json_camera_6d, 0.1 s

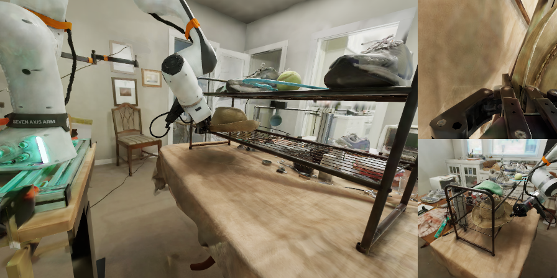R -1 -39 751, 29 50 82, 31 -86 41, 10. Camera 275, 5 -98 -21
{"arm": {"position": [-0.001, -0.039, 0.751], "rotation": [-0.904, -0.136, 0.406, 0.312, -0.858, 0.408], "gripper": 0.010}}

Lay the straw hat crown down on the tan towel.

{"arm": {"position": [-0.001, -0.042, 0.745], "rotation": [-0.904, -0.138, 0.406, 0.318, -0.849, 0.421], "gripper": 0.000}}
